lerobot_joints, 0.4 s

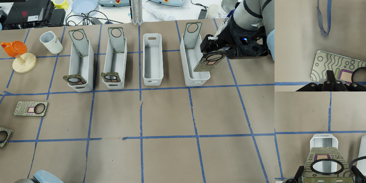R joints 86 -87 100 -113 -89 176, 555 -276 255, 14 0 -99, 0 100 0, 78. L joints -31 -103 -116 -52 89 59, 367 732 78, 0 0 -100, 1 -100 0, 0. Camera 224 -14 693, 42 4 -91, -2 -100 -5
{"right_j1.pos": 86.0, "right_j2.pos": -86.8, "right_j3.pos": 100.3, "right_j4.pos": -113.2, "right_j5.pos": -89.5, "right_j6.pos": 175.6, "right_grip.pos": 89, "left_j1.pos": -30.7, "left_j2.pos": -102.8, "left_j3.pos": -115.7, "left_j4.pos": -51.6, "left_j5.pos": 89.2, "left_j6.pos": 59.2, "left_grip.pos": 0}

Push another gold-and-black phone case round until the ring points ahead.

{"right_j1.pos": 86.1, "right_j2.pos": -84.9, "right_j3.pos": 104.8, "right_j4.pos": -119.5, "right_j5.pos": -89.5, "right_j6.pos": 175.7, "right_grip.pos": 44, "left_j1.pos": -34.1, "left_j2.pos": -108.0, "left_j3.pos": -112.5, "left_j4.pos": -49.6, "left_j5.pos": 89.2, "left_j6.pos": 55.6, "left_grip.pos": 0}
